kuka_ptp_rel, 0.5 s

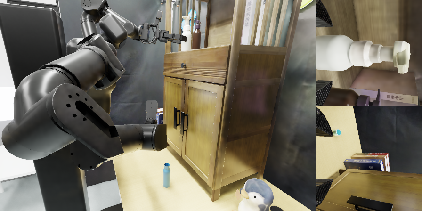R joints 52 -61 -2 -140 -24 0 21, 231 -81 312, 37 85 -37, 92 -40 1, 72. L joints -12 155 16 -139 157 -22 9, 499 77 772, 89 -41 -19, -42 -91 2, 88. Camera -26 -759 644, 37 89 -27, 92 -39 0

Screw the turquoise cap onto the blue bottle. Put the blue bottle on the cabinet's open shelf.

R: PTP_REL {A1 2.13, A2 8.30, A3 6.45, A4 8.51, A5 8.20, A6 -8.55, A7 -6.19}
R: GRIP(81.1)
L: PTP_REL {A1 -13.88, A2 -5.69, A3 -7.26, A4 -6.80, A5 -2.79, A6 6.68, A7 -3.24}
L: GRIP(86.9)
